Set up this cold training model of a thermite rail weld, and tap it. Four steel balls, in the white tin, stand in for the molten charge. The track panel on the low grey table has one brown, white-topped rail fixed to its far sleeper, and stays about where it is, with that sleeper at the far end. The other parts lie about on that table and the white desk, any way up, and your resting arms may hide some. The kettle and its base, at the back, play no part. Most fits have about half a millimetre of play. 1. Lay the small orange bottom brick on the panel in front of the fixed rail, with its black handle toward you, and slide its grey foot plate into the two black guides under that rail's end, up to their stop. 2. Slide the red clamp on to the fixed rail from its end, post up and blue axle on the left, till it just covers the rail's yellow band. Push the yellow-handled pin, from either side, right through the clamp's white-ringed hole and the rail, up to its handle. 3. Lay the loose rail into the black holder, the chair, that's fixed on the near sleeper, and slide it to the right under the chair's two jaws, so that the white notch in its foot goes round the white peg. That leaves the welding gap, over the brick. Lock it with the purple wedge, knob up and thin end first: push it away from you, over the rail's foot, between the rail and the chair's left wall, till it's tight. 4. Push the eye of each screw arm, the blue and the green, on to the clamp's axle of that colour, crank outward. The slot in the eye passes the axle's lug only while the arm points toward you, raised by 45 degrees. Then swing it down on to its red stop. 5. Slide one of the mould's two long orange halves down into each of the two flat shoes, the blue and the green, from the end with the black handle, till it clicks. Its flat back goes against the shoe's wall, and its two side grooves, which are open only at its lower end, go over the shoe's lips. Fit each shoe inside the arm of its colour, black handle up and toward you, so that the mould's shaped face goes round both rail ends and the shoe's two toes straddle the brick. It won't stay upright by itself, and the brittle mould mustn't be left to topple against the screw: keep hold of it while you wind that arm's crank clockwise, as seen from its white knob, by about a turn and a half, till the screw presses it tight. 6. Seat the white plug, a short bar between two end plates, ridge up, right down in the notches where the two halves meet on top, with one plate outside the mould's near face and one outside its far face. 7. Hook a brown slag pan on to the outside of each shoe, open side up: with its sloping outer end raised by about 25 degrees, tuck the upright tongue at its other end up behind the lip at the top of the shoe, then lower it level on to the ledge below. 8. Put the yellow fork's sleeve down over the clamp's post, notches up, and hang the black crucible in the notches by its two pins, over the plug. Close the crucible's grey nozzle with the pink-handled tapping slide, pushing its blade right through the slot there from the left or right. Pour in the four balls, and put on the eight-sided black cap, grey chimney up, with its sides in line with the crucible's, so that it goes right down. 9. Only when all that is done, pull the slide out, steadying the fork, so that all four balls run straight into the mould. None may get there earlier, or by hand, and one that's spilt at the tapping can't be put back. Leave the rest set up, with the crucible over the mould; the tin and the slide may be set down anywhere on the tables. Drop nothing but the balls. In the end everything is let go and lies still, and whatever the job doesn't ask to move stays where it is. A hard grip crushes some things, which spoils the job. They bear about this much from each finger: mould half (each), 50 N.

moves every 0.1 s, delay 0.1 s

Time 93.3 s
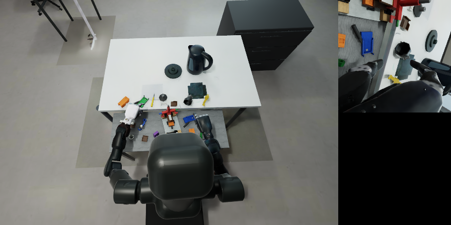C567 R534734339470569566473428564044e576763251 L447751367538573557533431565041e408751264

R532499494499506518500e489504474 L505505508506509516500e477474520
R534500493499506517500e485504475 L502506508506509518500
R532499492500506518500 L502505508506510518500
R532500491499505519500 L504504508507510516500
